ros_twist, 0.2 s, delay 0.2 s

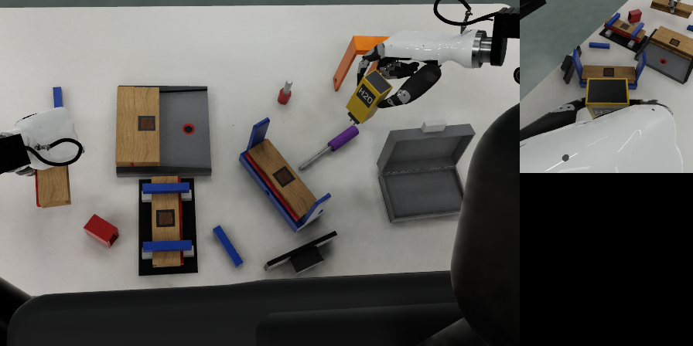R 432 -122 197, -45 62 -65, 81 59 0, 39, tips -36 116 223, -30 171 204, -40 120 159, -60 125 150, -80 130 142. L 379 383 57, 4 16 -99, 56 -82 -11, 57, tips 36 107 226, 29 180 206, 41 123 159, 61 128 151, 82 134 144. Camera 5 181 879, 39 -16 -91, -6 -99 14

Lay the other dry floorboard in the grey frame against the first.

right_twist: {linear: {x: 0.000, y: 0.000, z: 0.000}, angular: {x: 0.00, y: 0.00, z: 0.00}}
right_gripper: {position: 0.000}
right_thumb: {thumb_x: 0.000, thumb_y: 0.000, thumb_z: 0.000}
right_index: {index_x: 0.000, index_y: 0.000, index_z: 0.000}
right_middle: {middle_x: 0.000, middle_y: 0.000, middle_z: 0.000}
right_ring: {ring_x: 0.000, ring_y: 0.000, ring_z: 0.000}
right_little: {little_x: 0.000, little_y: 0.000, little_z: 0.000}
left_twist: {linear: {x: 0.000, y: 0.001, z: 0.042}, angular: {x: 0.00, y: 0.00, z: -0.01}}
left_gripper: {position: 0.012}
left_thumb: {thumb_x: 0.000, thumb_y: 0.000, thumb_z: 0.000}
left_index: {index_x: 0.000, index_y: 0.000, index_z: 0.000}
left_middle: {middle_x: 0.000, middle_y: 0.000, middle_z: 0.000}
left_ring: {ring_x: 0.000, ring_y: 0.000, ring_z: 0.000}
left_little: {little_x: 0.000, little_y: 0.000, little_z: 0.000}
